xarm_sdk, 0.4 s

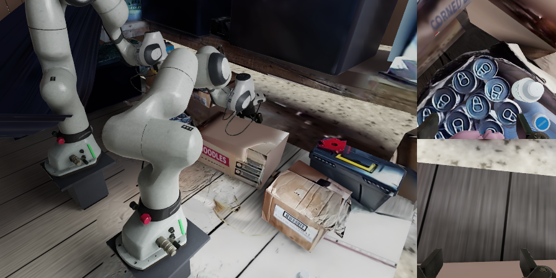R 794 -64 178, 41 5 -91, 12 -99 0, 88. L 521 271 325, 18 -10 -98, -71 -70 -6, 88. Camera -296 -744 921, 61 56 -56, 68 -74 0
right.set_servo_cartesian([794.1, -64.0, 178.2, -179.8, -24.1, 6.9])
right.set_gripper_position(850)
left.set_servo_cartesian([520.5, 271.4, 324.9, -176.8, -11.4, -45.8])
left.set_gripper_position(850)

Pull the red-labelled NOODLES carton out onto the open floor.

right.set_servo_cartesian([730.6, -72.8, 164.5, -179.7, -16.5, 6.1])
left.set_servo_cartesian([520.5, 271.5, 324.9, -176.8, -11.4, -45.8])
left.set_gripper_position(848)
